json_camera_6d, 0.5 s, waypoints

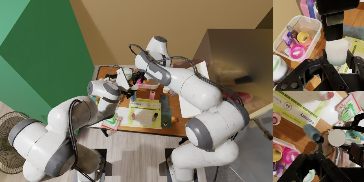R 10 -57 1050, -32 59 74, -82 23 -53, 56. L -18 -16 1088, 65 -1 76, 37 88 -31, 38. Camera 1207, 1 -47 -88
{"right": {"position": [0.010, -0.057, 1.050], "rotation": [0.480, 0.777, -0.407, -0.817, 0.228, -0.530], "gripper": 0.056}, "left": {"position": [-0.018, -0.016, 1.088], "rotation": [0.663, -0.484, -0.572, 0.373, 0.875, -0.308], "gripper": 0.038}}

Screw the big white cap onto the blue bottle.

{"right": {"position": [0.001, -0.060, 1.048], "rotation": [0.471, 0.781, -0.411, -0.817, 0.210, -0.537], "gripper": 0.056}, "left": {"position": [-0.015, -0.028, 1.089], "rotation": [0.330, -0.586, -0.740, 0.474, 0.781, -0.407], "gripper": 0.000}}
